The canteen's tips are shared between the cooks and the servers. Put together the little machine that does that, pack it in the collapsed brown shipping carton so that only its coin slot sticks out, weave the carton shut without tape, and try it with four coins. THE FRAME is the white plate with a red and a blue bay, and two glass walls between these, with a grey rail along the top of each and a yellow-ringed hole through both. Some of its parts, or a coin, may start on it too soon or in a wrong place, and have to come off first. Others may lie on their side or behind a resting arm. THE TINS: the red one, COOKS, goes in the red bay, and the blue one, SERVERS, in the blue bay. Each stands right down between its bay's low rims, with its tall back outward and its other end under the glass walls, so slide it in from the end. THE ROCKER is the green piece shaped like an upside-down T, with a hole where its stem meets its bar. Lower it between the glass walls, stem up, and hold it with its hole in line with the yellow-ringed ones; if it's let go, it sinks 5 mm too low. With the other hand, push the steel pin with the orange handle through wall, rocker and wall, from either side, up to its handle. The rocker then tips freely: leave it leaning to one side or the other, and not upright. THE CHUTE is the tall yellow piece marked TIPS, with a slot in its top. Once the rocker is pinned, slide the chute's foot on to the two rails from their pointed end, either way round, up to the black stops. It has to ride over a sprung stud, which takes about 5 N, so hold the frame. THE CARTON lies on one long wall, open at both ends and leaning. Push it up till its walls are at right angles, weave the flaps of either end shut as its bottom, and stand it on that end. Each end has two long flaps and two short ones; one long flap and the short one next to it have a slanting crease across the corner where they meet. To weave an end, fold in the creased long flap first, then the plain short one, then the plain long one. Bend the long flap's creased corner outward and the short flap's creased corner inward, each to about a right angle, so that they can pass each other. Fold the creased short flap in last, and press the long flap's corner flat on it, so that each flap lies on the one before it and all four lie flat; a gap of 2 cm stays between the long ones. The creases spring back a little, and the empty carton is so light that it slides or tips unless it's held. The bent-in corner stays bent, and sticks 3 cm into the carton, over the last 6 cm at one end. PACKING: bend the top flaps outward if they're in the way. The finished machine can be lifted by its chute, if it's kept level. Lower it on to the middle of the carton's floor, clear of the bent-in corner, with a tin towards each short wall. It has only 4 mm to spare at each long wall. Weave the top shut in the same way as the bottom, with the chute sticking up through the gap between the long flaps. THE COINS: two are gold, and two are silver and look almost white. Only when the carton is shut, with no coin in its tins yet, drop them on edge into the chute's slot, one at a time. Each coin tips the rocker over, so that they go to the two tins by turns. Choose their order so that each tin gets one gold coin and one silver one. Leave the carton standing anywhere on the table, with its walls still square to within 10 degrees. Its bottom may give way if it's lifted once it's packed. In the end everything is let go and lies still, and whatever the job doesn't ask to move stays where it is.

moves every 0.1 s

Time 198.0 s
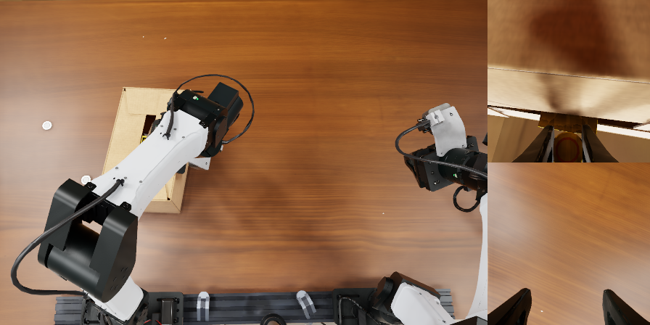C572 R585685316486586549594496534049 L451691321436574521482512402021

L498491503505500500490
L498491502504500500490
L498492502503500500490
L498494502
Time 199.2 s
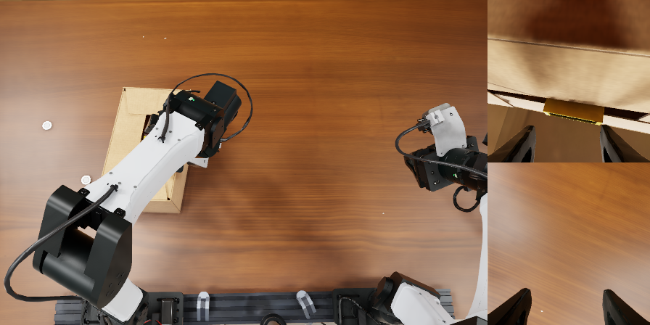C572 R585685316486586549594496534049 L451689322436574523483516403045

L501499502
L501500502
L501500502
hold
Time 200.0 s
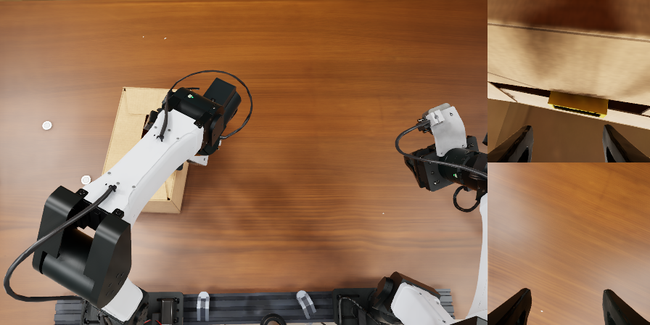C572 R585685316486586549594496534050 L450686322436574523484516403050

L469470507519482491500
L456490513530472485500
L450506510533466483500
L453515503529465483500
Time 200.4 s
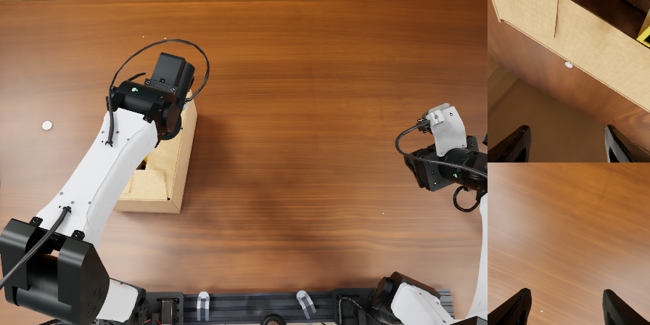C572 R585685316486586549594496534050 L436681329439574530515548414051

L460514502530466481500
L463511503532465481500
L465509503533465480500
L467509503534465480500
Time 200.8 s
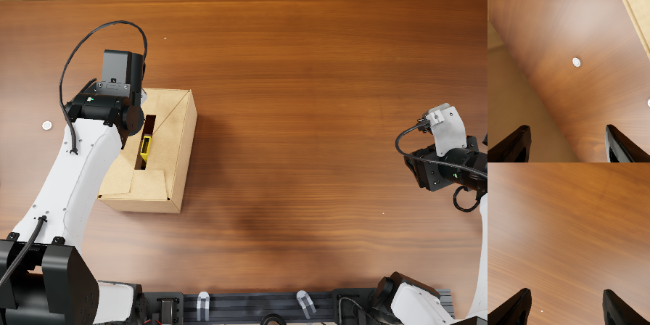C572 R585685316486586549594496534050 L425682334440572535548567444051

L467514503534464480500
L468518503534464479500
L470525503534464479500
L471530503534464479500
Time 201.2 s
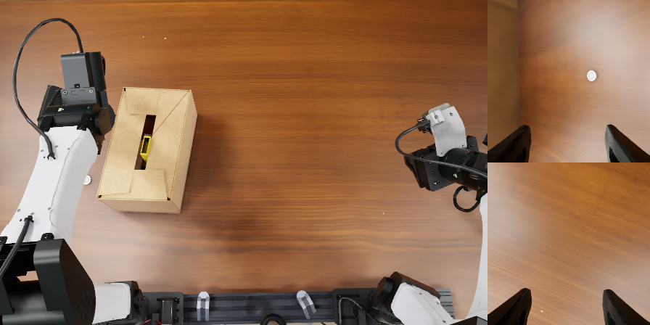C572 R585685316486586549594496534050 L411684340437566542573568503051

L474538502533464478500
L475545502533464478500
L478553500533464477500
L480557499534464477500
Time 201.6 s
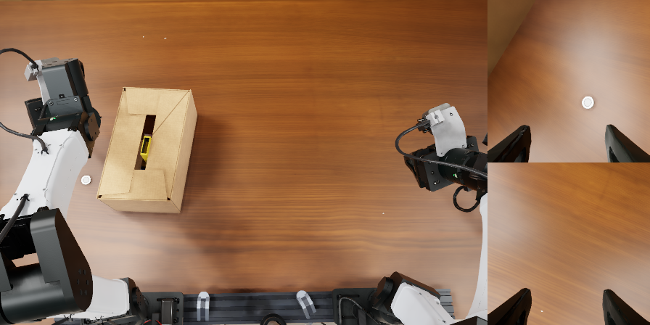C572 R585685316486586549594496534050 L400691346433560543573542554051

L481563499533465477500
L480567499533465477500
L484564498524473482500
L488558496516481487500
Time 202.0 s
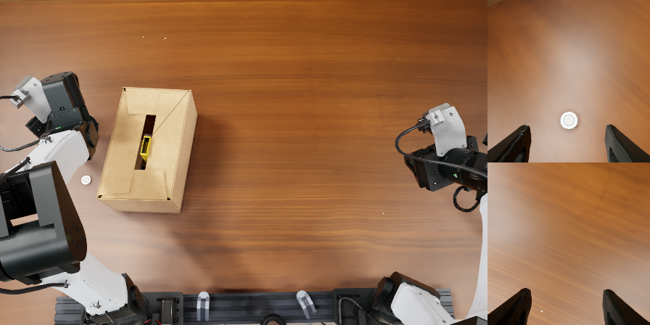C572 R585685316486586549594496534050 L392706350429557542555507583051

L496540494507489492500
L501527491502494494500
L503517491500497496500
L503515492499498497500
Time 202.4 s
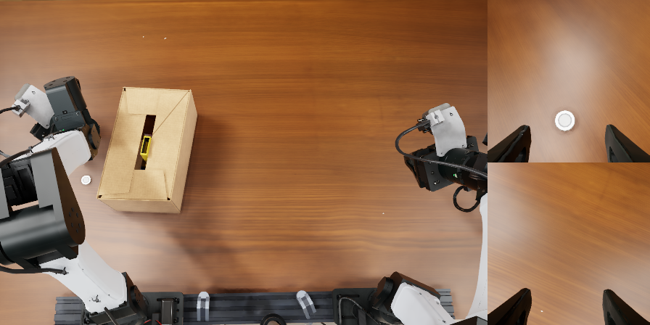C572 R585685316486586549594496534050 L391710350429558540550500587051

L503515492498499497500
L503515492498499497500
L503514493498500498500
L502510495
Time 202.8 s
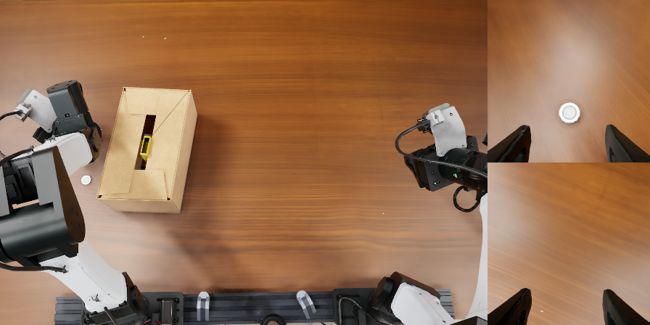C572 R585685316486586549594496534050 L391713349429559539549500587051

L501505498
hold
hold
hold
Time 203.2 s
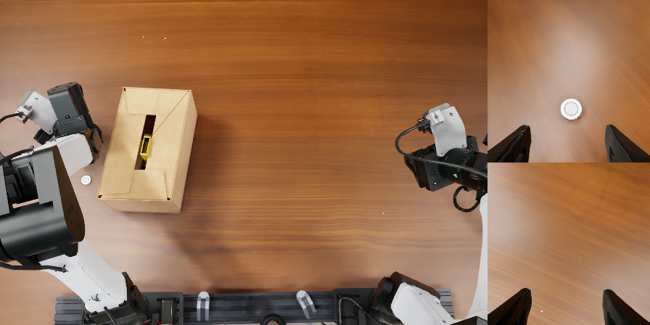C572 R585685316486586549594496534050 L391714348430560539549500587051

hold
L493502507499501501500
L486504514499503502500
L481506518
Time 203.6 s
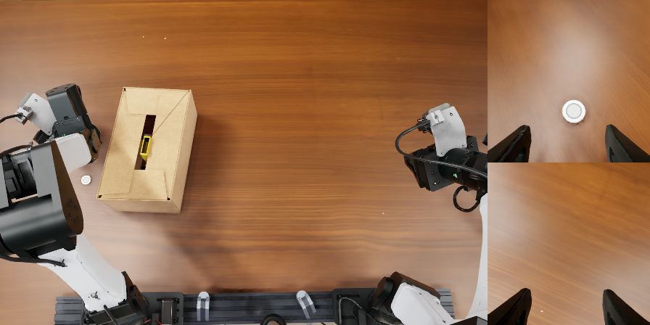C572 R585685316486586549594496534050 L389717349430560538549501587051

L479503521501502502500
L485504518
L490508514
L495512508500501501500
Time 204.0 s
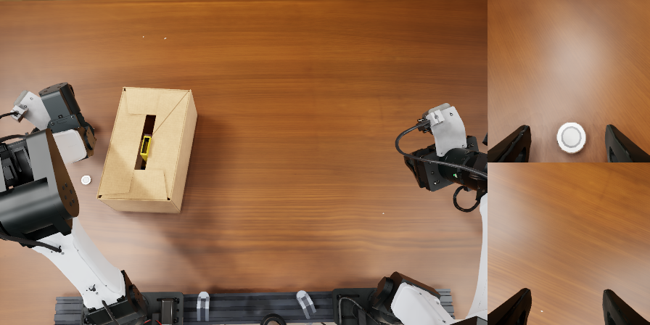C572 R585685316486586549594496534050 L385722352430560539549501587051

L497514504500500500500
L497506504
L497500504
L498500503
